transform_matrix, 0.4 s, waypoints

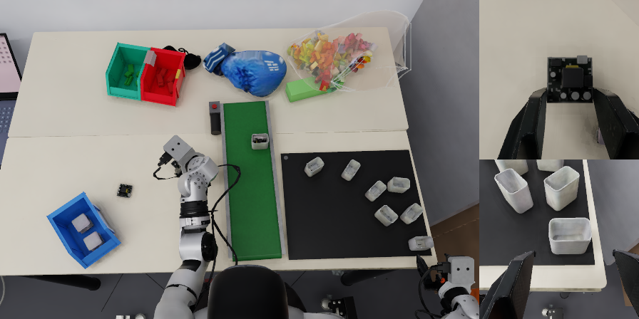R 163 -448 72, 82 3 -57, 3 -100 -1, 64. L 409 168 58, 38 43 -82, 75 -66 0, 35. Camera 30 8 1008, 39 1 -92, 0 -100 -1
right matrix: 0.572 0.034 0.819 0.163 0.014 -0.999 0.032 -0.448 0.820 -0.007 -0.572 0.072; gripper: 0.064
left matrix: 0.541 0.749 0.383 0.409 0.611 -0.663 0.433 0.168 0.578 0.000 -0.816 0.058; gripper: 0.035

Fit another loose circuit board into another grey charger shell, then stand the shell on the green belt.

right matrix: 0.573 0.033 0.819 0.184 0.012 -0.999 0.032 -0.446 0.819 -0.008 -0.573 0.044; gripper: 0.063
left matrix: 0.654 0.589 0.474 0.413 0.404 -0.802 0.440 0.162 0.639 -0.096 -0.763 0.087; gripper: 0.022
